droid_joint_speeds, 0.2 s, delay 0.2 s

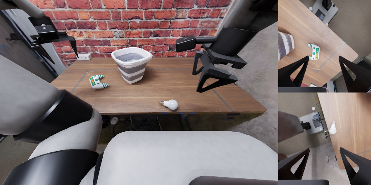R joints -101 80 -55 -149 40 80 -78, 277 -135 268, 3 9 -100, 96 -29 0, 89. L joints 8 154 5 -86 77 -81 -99, 427 383 267, -13 -11 -98, -64 77 0, 89. Torso joints 578. Base. Camera 63 57 432, 69 -1 -73, 0 -100 1

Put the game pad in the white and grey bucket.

[0.00, 0.00, 0.00, 0.00, 0.00, 0.00, 0.00, 0.01, 0.00, 0.00, 0.00, 0.00, 0.00, 0.00, 0.00, 0.01, 0.000, 0.050, 0.003, 0.00]
